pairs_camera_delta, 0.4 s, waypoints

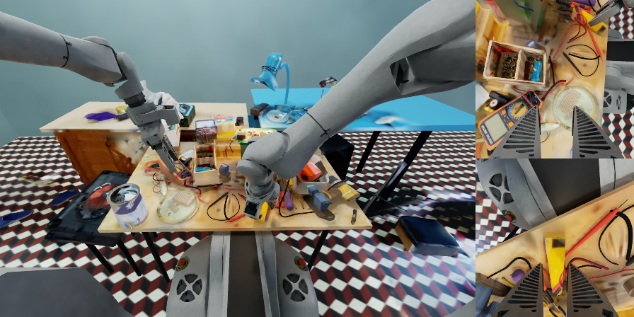R 99 168 711, 17 49 85, -91 -25 33, 46. L -237 17 714, 25 76 60, 17 57 -80, 62. Base. Camera 596, 1 -81 -58

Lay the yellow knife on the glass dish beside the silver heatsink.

R: position x=+2 y=+7 z=+13 grip=-1 | L: position x=+0 y=+0 z=+0 grip=+2 | base forward=+0 left=+0 turn_left=+0.0
